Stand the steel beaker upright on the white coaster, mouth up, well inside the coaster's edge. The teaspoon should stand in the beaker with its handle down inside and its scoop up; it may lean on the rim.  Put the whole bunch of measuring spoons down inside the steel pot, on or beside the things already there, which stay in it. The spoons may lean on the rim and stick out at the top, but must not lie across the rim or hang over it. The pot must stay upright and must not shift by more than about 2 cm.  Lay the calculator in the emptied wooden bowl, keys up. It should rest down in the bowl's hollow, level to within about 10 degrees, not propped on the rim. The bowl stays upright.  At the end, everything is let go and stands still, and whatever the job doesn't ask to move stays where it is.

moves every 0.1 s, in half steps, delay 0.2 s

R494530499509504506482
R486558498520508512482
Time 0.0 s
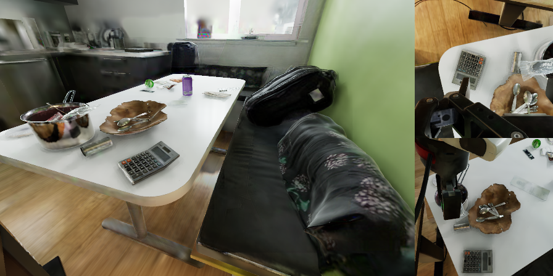C530 R435473349494597476413507549088e359395277

R484572497524510514484
R481584495531512518495
R475586492539512519500
R477560492534510514500
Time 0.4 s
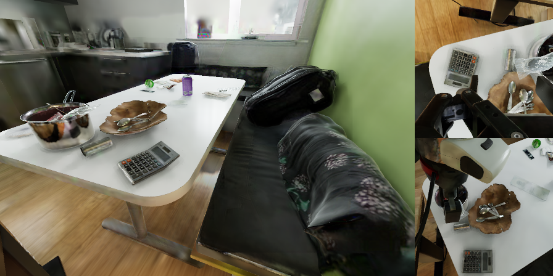C530 R434481350488598482415500553070e359395276

R475558490536510514500
R475560494540512517500
R472568497545514520500
R473576493547516520500
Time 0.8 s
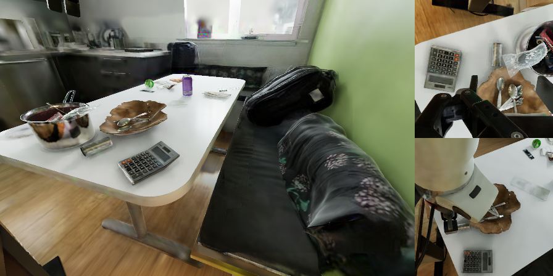C530 R432492349479598498419484557070e359396274

R475576494549518521500
R474572496550518519500
R474568498550518519500
R475566502550518517500
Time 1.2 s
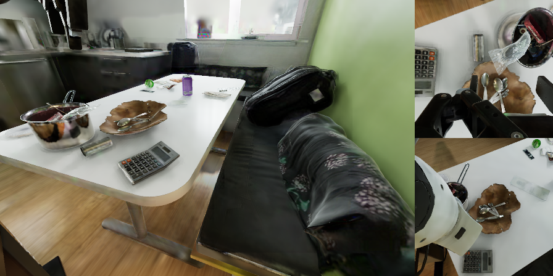C530 R429504349468592521427462557070e360396271

R477566504550518517500
R481568505548518514500
R485572504546518514500
R487574502547520512500
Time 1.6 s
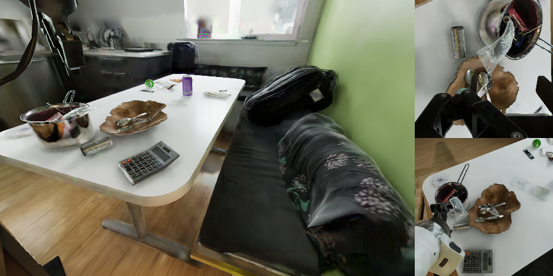C530 R426515348461580546438441551070e363396269

R492578499544520503500
R494580497541522497500
R495584495523518482500
R495586493508514467500
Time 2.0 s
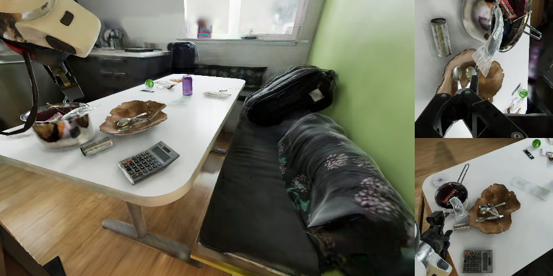C530 R423525348462563568447425540070e371396272

R493586493489508460500
R489584492479504456500
R491584484471502456500
R494582479468500460500
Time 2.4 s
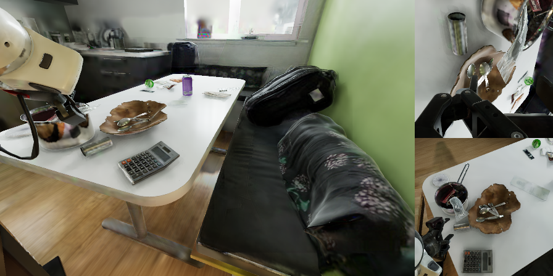C530 R422538347477564573440431542070e376396279

R498562477474498471500
R492552485472498471500
R489542492472498471500
R489530496478498476500
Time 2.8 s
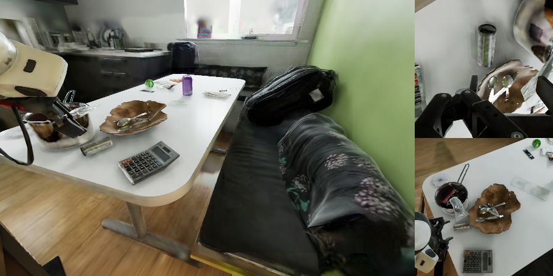C530 R420548345490576564430449550070e377396284

R484524501481496482500
R489520502486498485500
R495518505488500486500
R497518506490500488500
